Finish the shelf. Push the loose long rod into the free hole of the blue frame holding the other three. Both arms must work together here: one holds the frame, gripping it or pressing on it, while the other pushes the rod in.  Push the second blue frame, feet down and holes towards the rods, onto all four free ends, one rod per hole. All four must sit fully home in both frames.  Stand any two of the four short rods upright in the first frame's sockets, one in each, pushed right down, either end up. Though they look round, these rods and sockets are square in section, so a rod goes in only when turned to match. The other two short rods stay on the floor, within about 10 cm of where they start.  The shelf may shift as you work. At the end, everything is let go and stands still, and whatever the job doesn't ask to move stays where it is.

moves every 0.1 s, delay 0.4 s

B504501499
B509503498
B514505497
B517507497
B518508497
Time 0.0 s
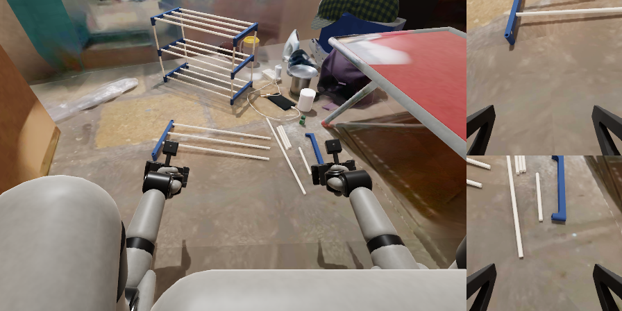C545 R585655385512566574598480501089e575602268 L444655382485566574597524499089e456602266

B518508497
B518508497
B518508496
B518508496
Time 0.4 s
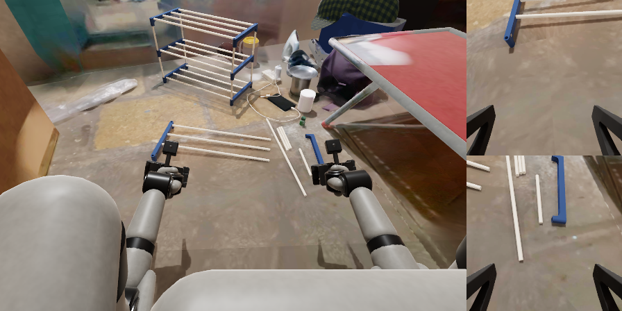C546 R586657385513566574598480501089e575604268 L445657383485566574597524498089e455604266

B518508496
B517508496
B517508497
B517508496
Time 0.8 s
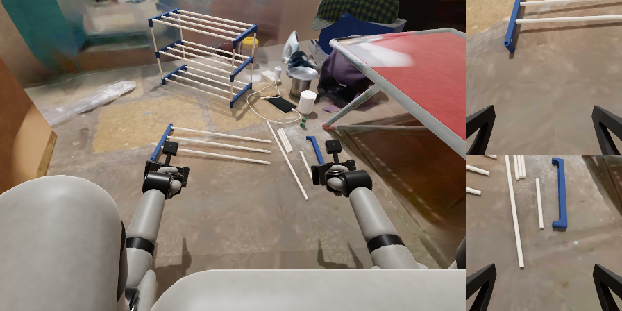C547 R583659386513566574598480501089e572605269 L442659384485566574597524498089e453606267

B518508496
B518508497
B518508496
B518508496
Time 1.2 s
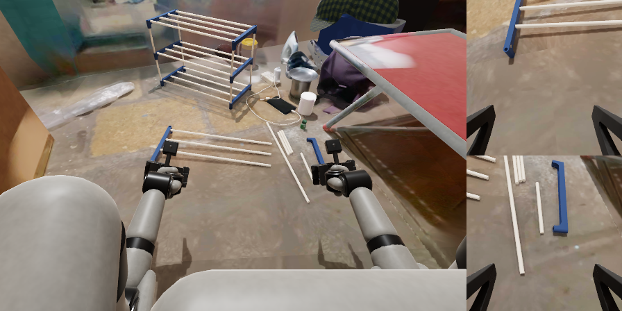C546 R585657385513566574598480500089e574604268 L444657384486566574597524497089e454604267

B518508497
B518508496
B518508496
B518508497
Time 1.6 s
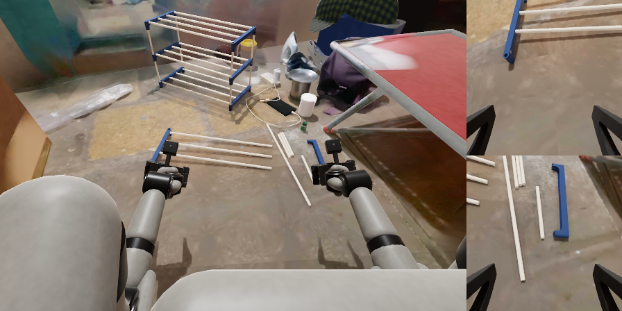C546 R581658389513566574598480501089e570605272 L440659388485566574597524498089e450605271

B518508497
B518508496
B517508496
B517508496
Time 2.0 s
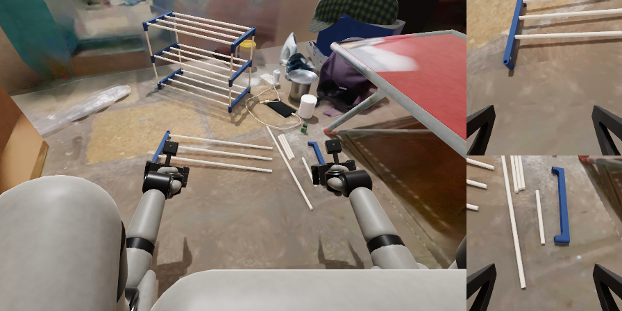C546 R585658385513566574598480501089e574604268 L443658383485566574597524498089e454605266

B517508496
B518508496
B518508497
B518508497
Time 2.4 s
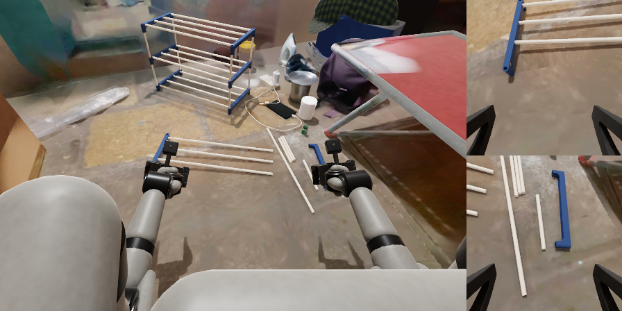C546 R585656380512566574598480501089e574603263 L443657377485566574597524498089e454604261

B518508496
B518508496
B518508496
B518508497
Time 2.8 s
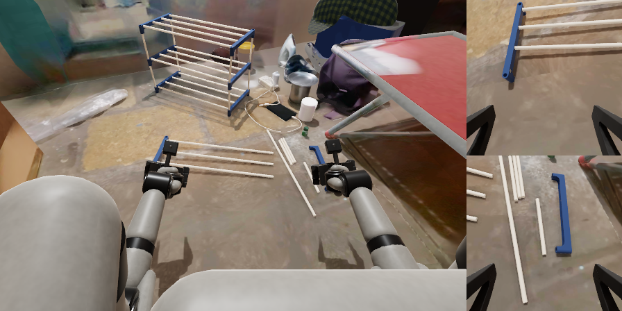C546 R581660388513566574598480501089e570607271 L440660386485566574597524498089e451607270

B517508497
B517508496
B517508496
B518508496
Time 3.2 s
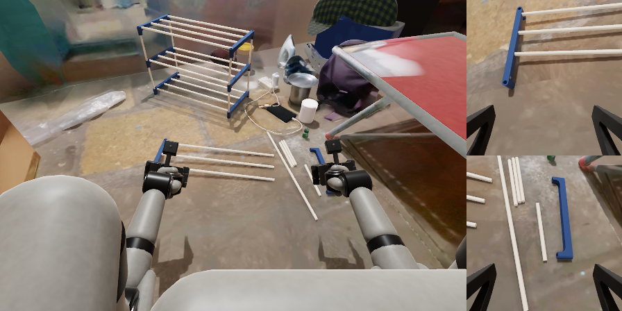C546 R582656385513566574598480500089e570603268 L440656384486566574597524497089e450603267

B518508497
B518508497
B518508496
B518508496
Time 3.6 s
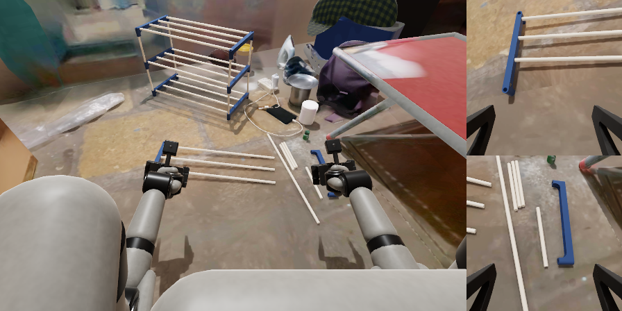C546 R584656386512566574598480501089e573603269 L443657384485566574597524498089e454603267

B518508496
B518508496
B517508497
B517508497
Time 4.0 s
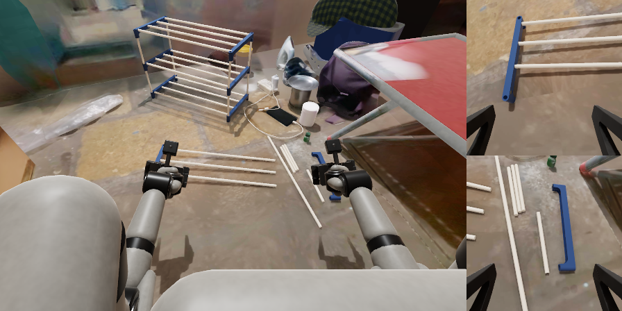C547 R586659378512566574598480501089e576605261 L445659375485566574597524498089e456606259

B517508496
B518508496
B518508496
B518508496
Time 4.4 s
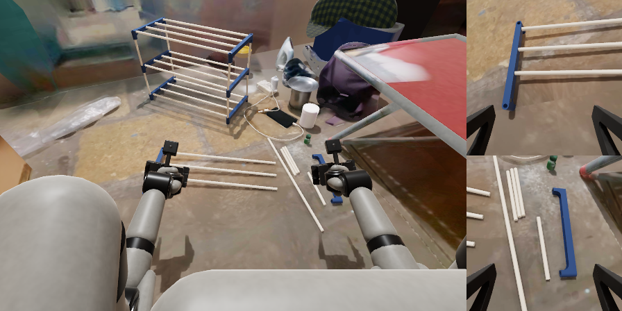C546 R584655389513566574598480500089e573602272 L443656387485566574597524498089e453602271

B518508497
B518508497
B517508496
B517508496
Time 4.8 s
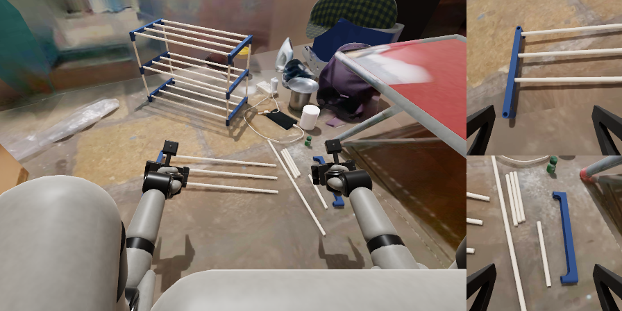C546 R590657386513566574598480500089e579604269 L449658385485566574597524498089e459605268

B517508496
B518508496
B518508497
B518508497
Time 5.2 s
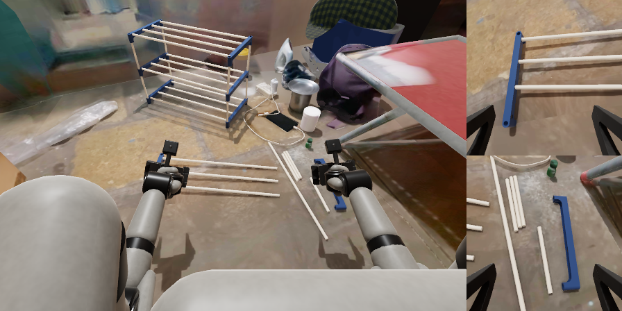C546 R588660381513566574598480500089e576606265 L447660380486566574597524497089e457607264

B518508496
B518508496
B518508496
B518508496
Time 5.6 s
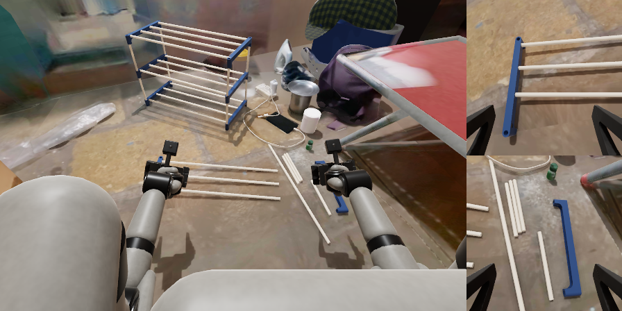C546 R585656385513566574598480500089e574603268 L444657384486566574597524497089e454603267

B517508497
B517508497
B517508497
B517508496
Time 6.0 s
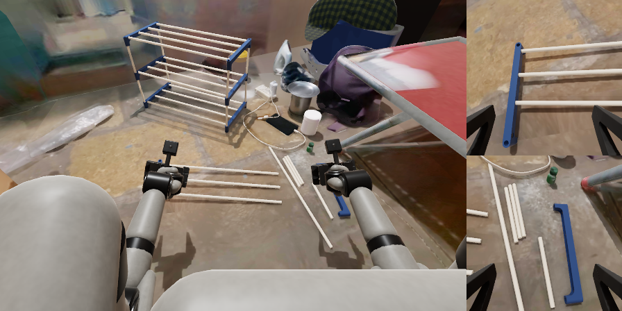C545 R585656387513566574598480501089e574603270 L443656385485566574597524498089e454603268

B518508496
B518508496
B518508496
B518508496
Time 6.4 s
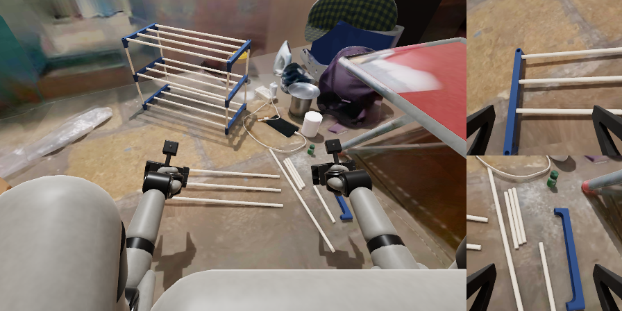C546 R587657383513566574598480500089e575604266 L446657383486566574597524497089e455604266

B518508497
B517508497
B517508496
B517508496
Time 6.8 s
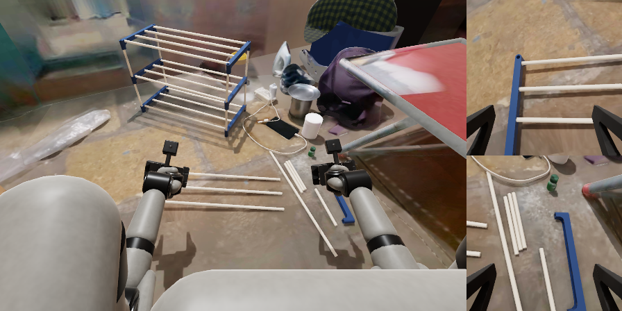C546 R585655386512566574598480501089e575602269 L444655383485566574597524499089e455602267

B518508496
B518508496
B518508497
B518508497
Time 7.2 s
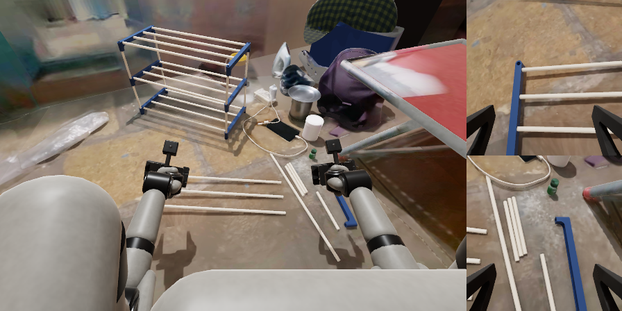C546 R585655387512566574598480501089e575602270 L444656385485566574597524498089e455602268

B517508496
B517508496
B517508496
B518508496
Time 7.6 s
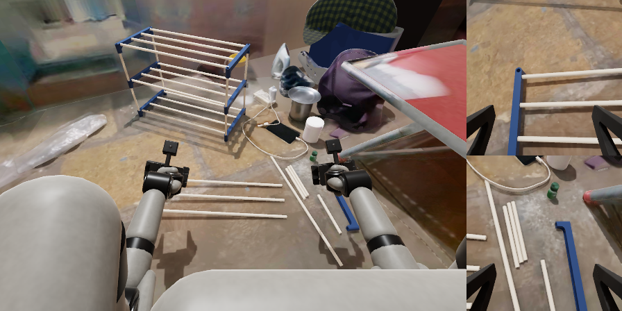C547 R585660381513566574598480501089e574607264 L443660379485566574597524498089e454607263

B518508496
B518508497
B518508497
B517508496
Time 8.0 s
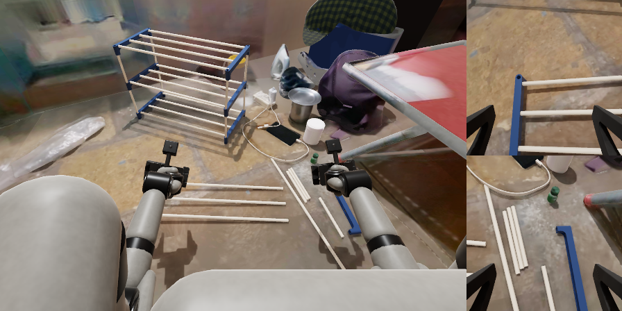C546 R588652385513566574598480501089e578598268 L447652382485566574597524498089e458599266

B517508496
B517508496
B518508497
B513506498
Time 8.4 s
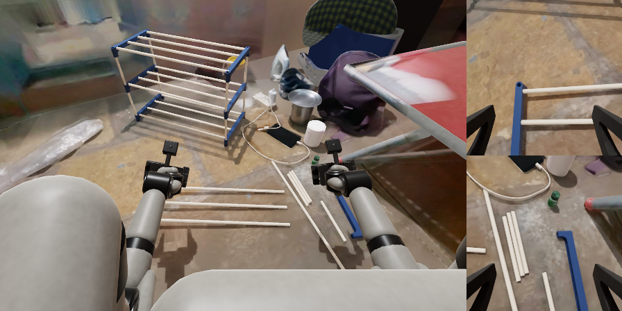C546 R587658385512566574598480501089e577605268 L446659383485566574597524498089e457605266

B509504499
hold
hold
hold
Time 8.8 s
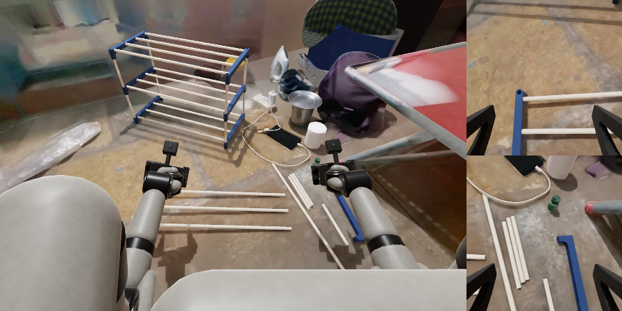C545 R585656386513566574598480500089e573603269 L443656385486566574597524497089e453603268

hold
R500507500e500507500 L500507500e500507500
R500514500e500514500 L500514500e500514500
R500520500e500520500 L500520500e500520500
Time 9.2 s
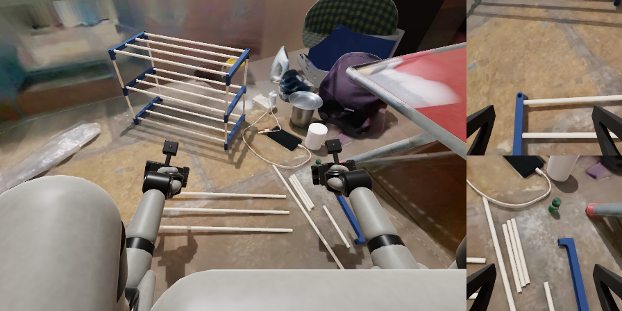C546 R585654384513566574598480501089e574601267 L443654382485566574597524498089e454601265

R500522500e500522500 L500522500e500522500
R500523500e500522500 L500523500e500522500
R500523500e500522500 L500523500e500522500
R500523500e500522500 L500522500e500522500
R500523500e500523500 L500523500e500523500
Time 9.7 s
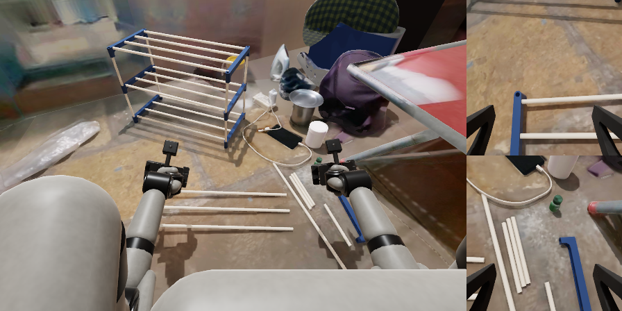C546 R586658385513566574598480501089e576605268 L445659383485566574597524498089e456605267

R500523499e500523500 L500523500e500523500
R500523499e500523500 L500523500e500523500
R500523500e500522500 L500522500e500522500
R500522500e500522500 L500522500e500522500
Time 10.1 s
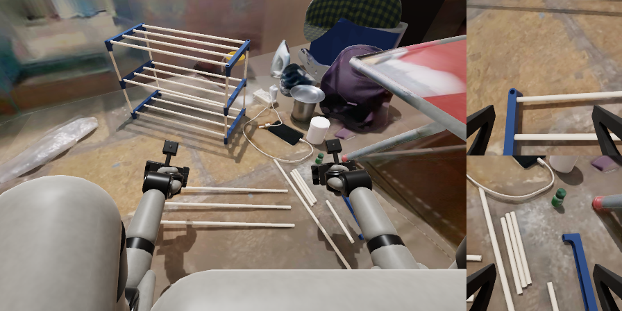C546 R582658389513566574598480500089e571605272 L440658387485566574597524498089e451605270

R501522500e500522500 L500522500e500522500
R501517500e500516500 L500516500e500516500
R500511500e500511500 L500510500e500510500
R500506500e500506500 L500507499e500506500
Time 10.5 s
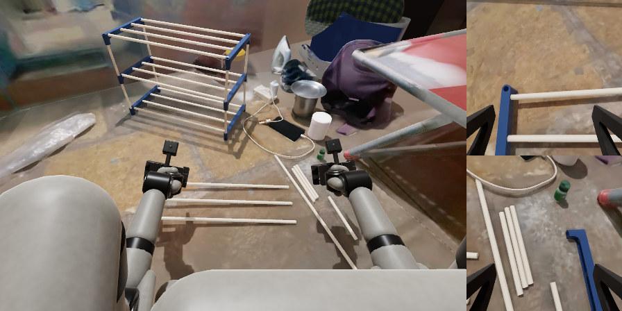C546 R587657382514566574598480499089e575604265 L446658382486566574597524497089e455604265

R499504500e500506500 L501505500e500506500
R499504500e500506499 L501504500e500506500
R500505500e500506500 L500505500e500506500
R500505500e500505500 L500504500e500505500
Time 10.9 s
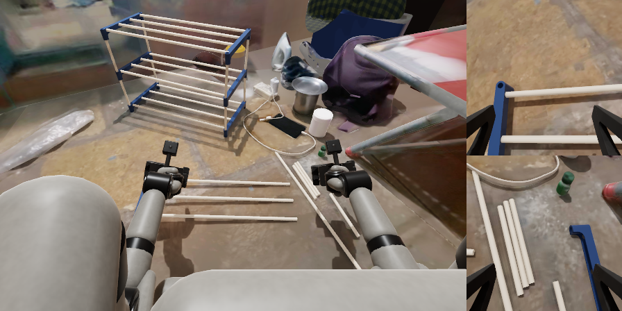C546 R587659384512566574598480501089e577606267 L445659381485566573597524499089e457606265

R500504500e501505500 L501504500e500505500
R500504500e501506500 L502504501e500506500
R500504500e501507499 L501504501e499506500
R500505500e500507500 L501505500e499506500
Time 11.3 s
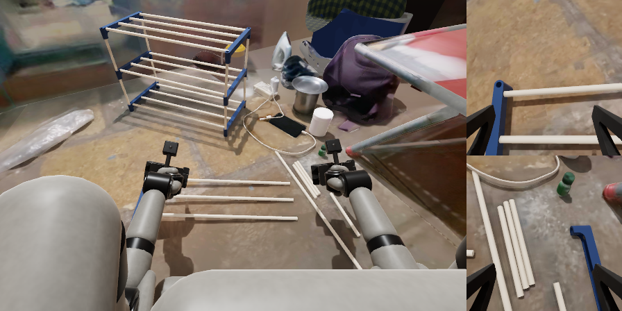C546 R584655385513566574598480501089e573602268 L443656382485566574597524498089e454602266

R500505500e500505500 L500504500e500505500
R500504500e501505500 L499504500e499505500
R500505499e501506500 L500504500e499506500
R499504500e501507499 L501504500e499507500
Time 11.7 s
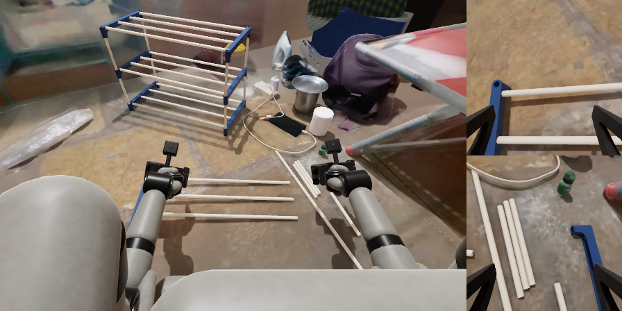C546 R584655385513566574598480501089e573602268 L443656382485566574597524498089e454602266

R500504501e500506500 L500504500e500507500
R500505500e500505500 L500504500e499505500
R500505499e501505500 L501504500e499505500
R500505499e501506499 L500504500e499505500
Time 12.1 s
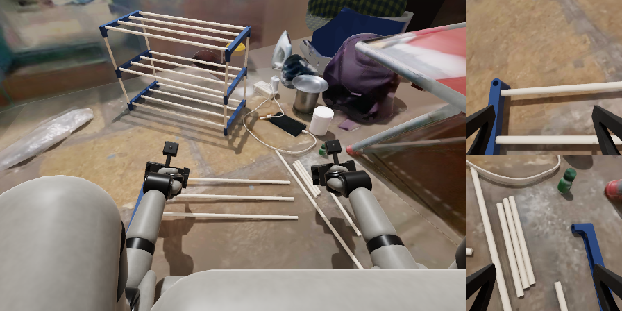C546 R584655385513566574598480501089e573602268 L443656382485566574597524498089e454602266

R500503500e501505500 L500503500e499505500
R500502500e500504500 L500503500e499504500
R500502500e500502500 Le500502500
Re500501500 Le500501500
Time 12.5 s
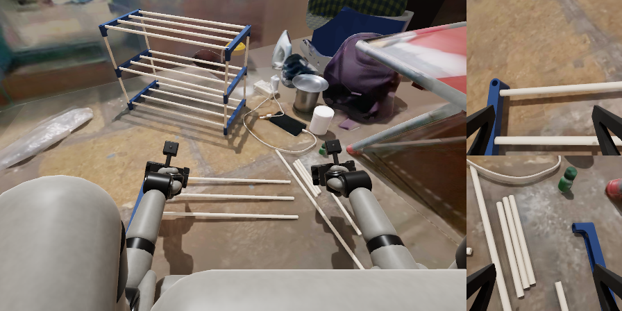C546 R584658386513566574598480501089e573604270 L443658385485566574597524498089e454604268

R500502499e500501500 Le500501500
R500502499
R500502499
R500502499
R500502499
hold
R500502500
R500502500
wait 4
R498505496497498501460 L493504486497499499460
R496509492495496502460 L486507472494499497460
R493515487492492503463 L474515448489498495465
R489518484490489505484 L463521431485497495486
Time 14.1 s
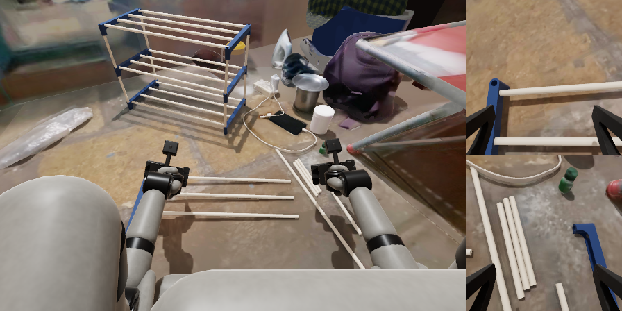C546 R584657387513566574598480501089e574604269 L443658385485566574597524498089e453604267

R490521482488488505500 L462523424483497495500
R492520482488488504500 L465522425483497494500
R492517485490489504500 L468519431485497495500
R493517485490491504500 L470517436486498495500
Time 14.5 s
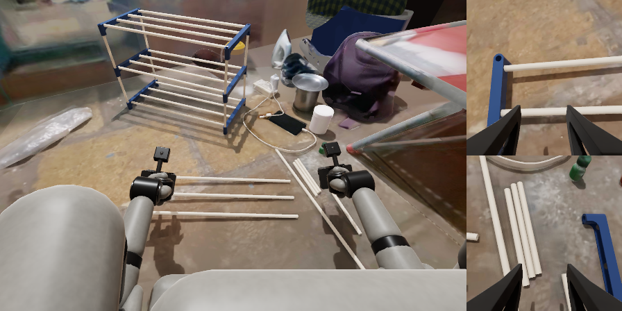C546 R582661383505572569598485509039e576603269 L437659372488574567598519497040e449605259

R495515487491492503500 L477515448489498495500
R495511490493493502500 L480512458491498497500
R498506495496496501500 L488508473494499498500
R499505497498498501500 L492506482496500498500
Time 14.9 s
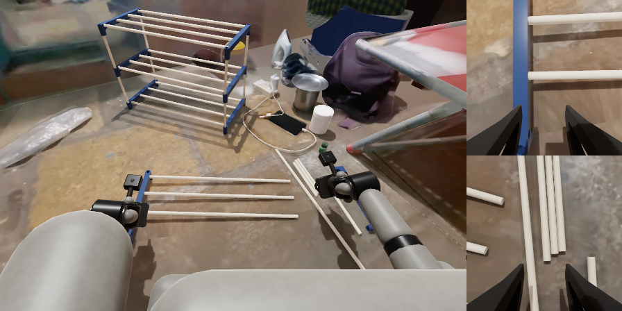C546 R578669376490582557596494526038e582600269 L423666344492587549599510499039e442604243

R499504498 L496502492
R499502499 L497501497
R498501499
hold
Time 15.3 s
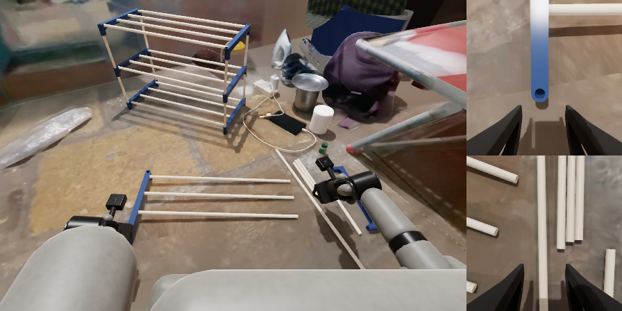C546 R576672372483586549594499534038e584598270 L417670329495592538600506499039e438602235

R499502500
hold
R498501500
R498501500
R498501500
R498501500
R498502500
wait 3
R499507502500499500481 L500507501
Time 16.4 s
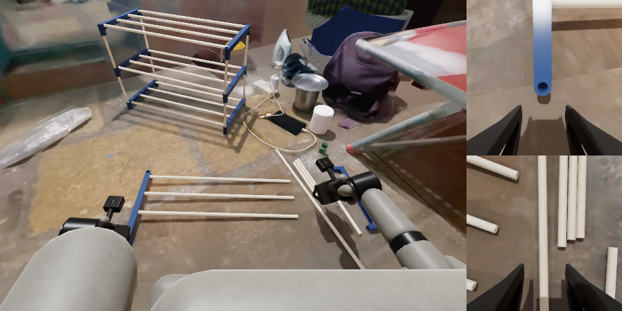C546 R576673372483586548594500534038e585598270 L416670328496593538600505499039e437601234

R499514503500499500481 L499512503500499501500
R499521505500499499489 L498519506
R495524507 L501522510
R494521507 L497518511
R496516505 L497514511
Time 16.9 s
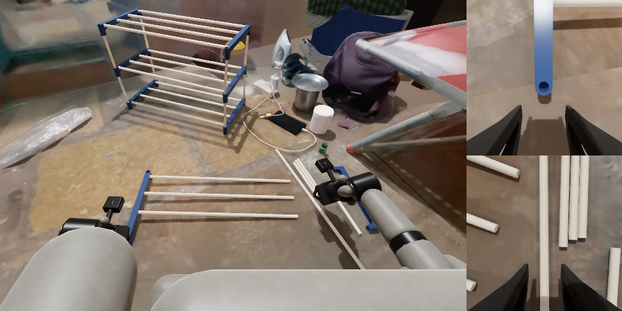C546 R577675372482586547594500534023e584598271 L416671327496593537600505500039e438601235

R497510504 L500509509
R498506504 L500505507
R499502504 L500502505
R500500503 L500502503
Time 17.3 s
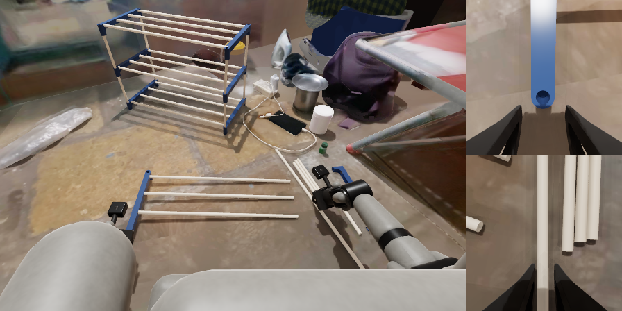C546 R576684373483587546594500535017e580598276 L415679329496593536600504501039e439602238

L501501503
L500501502
R501500502 L500501502
R501500502 L500501502
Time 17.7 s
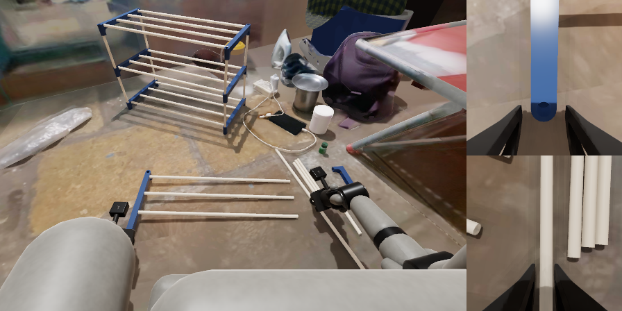C546 R575686373482587547593500536017e579597278 L415681330496593537600504501039e439603240

L500501503
L500501502
L501501502
hold
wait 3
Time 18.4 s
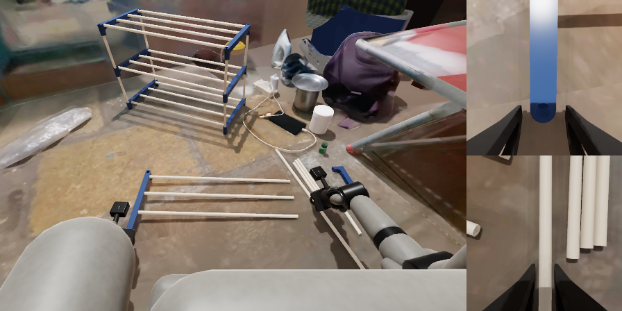C546 R575686373482587547593500536017e579597278 L415681330496593537600505501039e439603240

hold
hold
hold
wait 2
R500503500500499500483 L499501503501500500461
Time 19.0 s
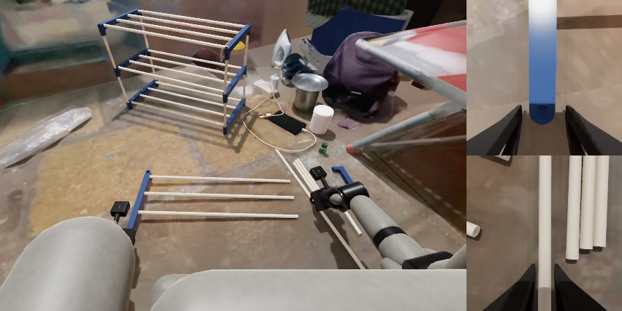C546 R575686374482586547593500536017e578597278 L415681331495593537600505500039e439603240

R500505500500499500483 L499501505501501500461
R500505500499500500491 L500500504500501500475
R500503499499501500491 L500500502500500499482
R500503498499500500491 L500501500500500499482
R500503498 L499500500500500500482
R499503498
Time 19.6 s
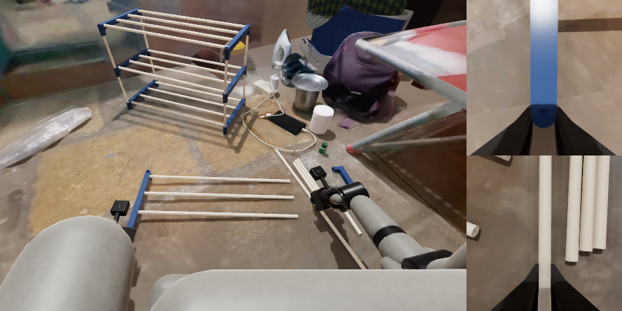C546 R575686374482586547593500536010e578597278 L415681332495592538600505500019e439603241

R500503497
R500503497
R500503498
R500503498
R500503497
R500503497
R500503498
R500503498
R500503497
R500503497
R501502493
R503501488
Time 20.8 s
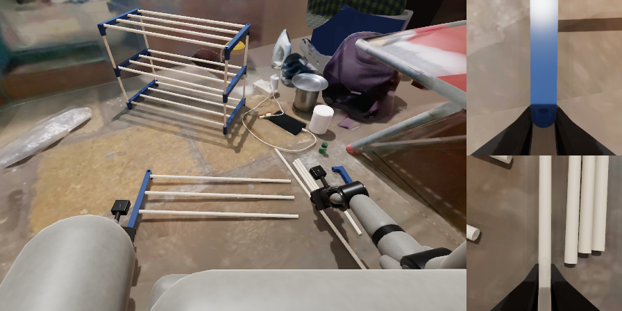C546 R575686375482586547593500536010e578597279 L415681332495592538600505500019e439603241

R506494482
R510487478
R501474482500497499491
R492466485500493499491
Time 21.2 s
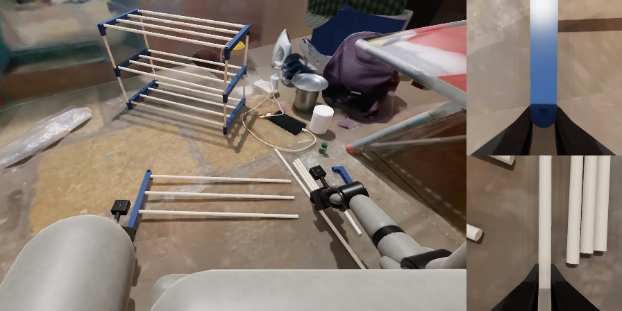C546 R575686374481586547593500537010e579597277 L415681332495593538600505500019e439603241

R474476487500486500491
R463489487500481500491
R459497485499479500491
R460496486500479500491
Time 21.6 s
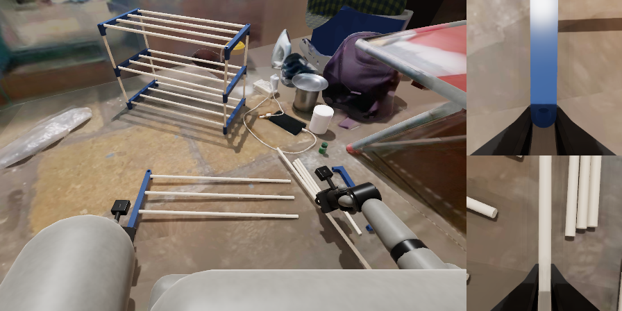C546 R576678368480586547592500539010e585599268 L415681332495593538600505500019e439603241

R462491492501479500491
R461489493501479500491
R459491491501479500491
R458493489501479500491
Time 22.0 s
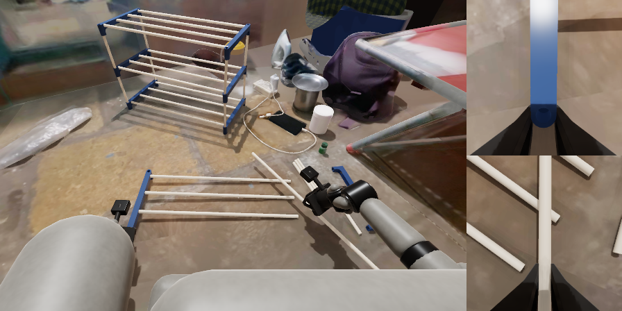C546 R561673362468586540579502561010e591596266 L415681332495593538600505500019e439603241

R457497486501479500491
R457499485501479501491
R456501484501479501491
R454502483501479501491
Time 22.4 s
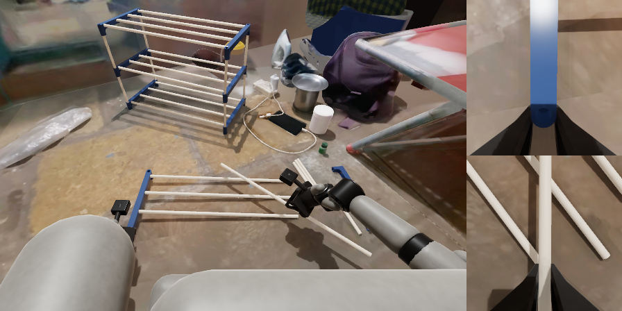C546 R544670358457586529558502581010e593593269 L415681332495593538600505500019e439603241

R452501483501479501491
R453501483501479501491
R455503484501480501491 L500501500500500498490
R456504485501481501491
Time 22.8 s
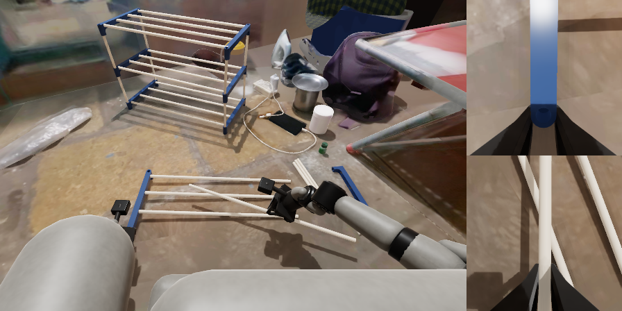C546 R527670351450585516531501595010e591591273 L415681332495593538600505500019e439603241

R466511490500487500491 L498500501500500496490
R474517495500493501491 L498501501500499495490
R485520498 L498500501500499495490
R490519498 L498500500500500497490
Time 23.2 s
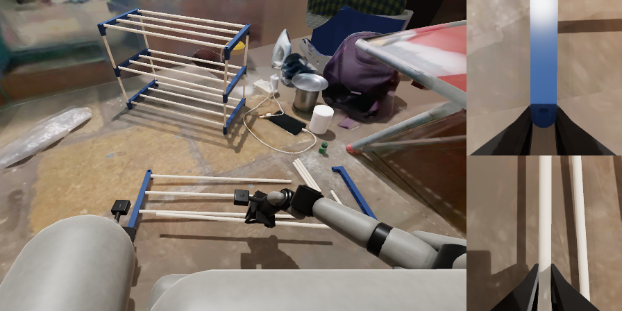C546 R509672343447585501503500600010e584591278 L416681332496593538600505499019e439603241

R492513499 L498500500
R495508501 L498501501500500498490
R497503502
R498501502
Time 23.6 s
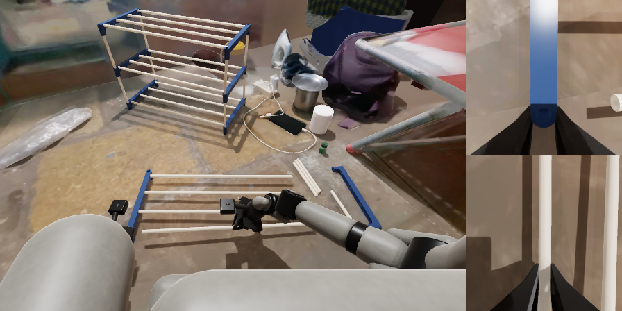C546 R500678341447584495493501600010e577593282 L415681332501593537600499499019e438602242

hold
hold
hold
hold
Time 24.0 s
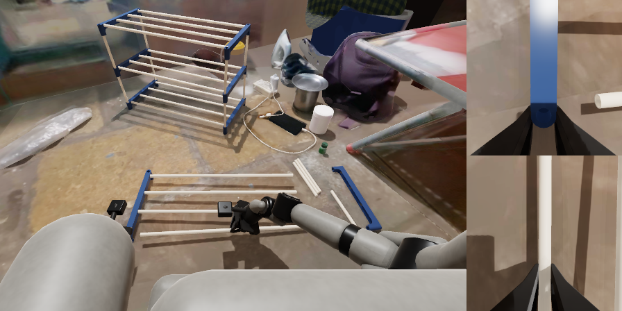C546 R499681341446584495492501600010e574594282 L415681332503593537600497499019e437601242

hold
hold
hold
R497502500
